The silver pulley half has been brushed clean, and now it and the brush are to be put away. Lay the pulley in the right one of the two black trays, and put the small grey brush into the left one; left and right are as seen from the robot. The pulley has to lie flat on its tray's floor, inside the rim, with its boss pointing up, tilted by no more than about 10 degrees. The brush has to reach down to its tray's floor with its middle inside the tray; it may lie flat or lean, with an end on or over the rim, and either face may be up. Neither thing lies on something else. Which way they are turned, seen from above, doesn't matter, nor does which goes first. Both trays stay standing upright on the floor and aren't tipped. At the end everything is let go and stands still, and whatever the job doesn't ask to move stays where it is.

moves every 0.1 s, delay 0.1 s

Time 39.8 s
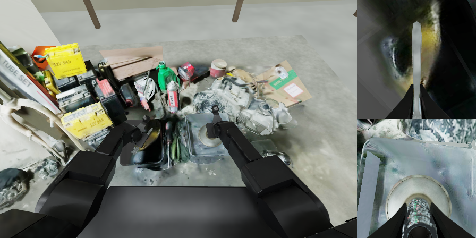C558 R544674343489586549598501519034e575602253 L457684331511597520587500451009e434599255

R496508505 L497515493497500501492
R496507504 L496512494497500501492
R497506506 L497508497
R497506507 L498507499
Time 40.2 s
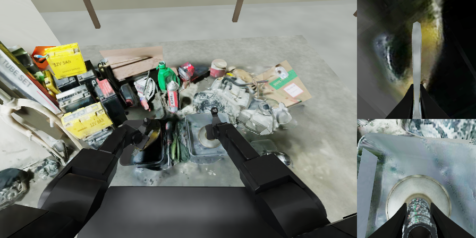C558 R543678343489586549598501519034e574601255 L457688329511598519587499451009e435598258

R497505507 L498507498
R496505506 L498508497
R497504506 L498508497
R497503505 L498507497
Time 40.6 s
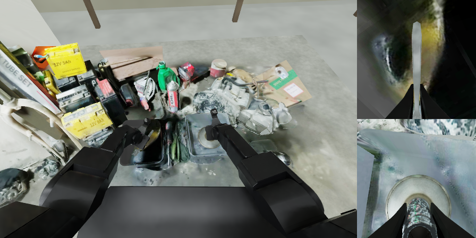C558 R543681343489586549598501519034e573601257 L457689330512597519587499451009e435597259

R497501506 L498505497
R497500506 L497505497
R497501505 L497505497
R497501504 L497504497
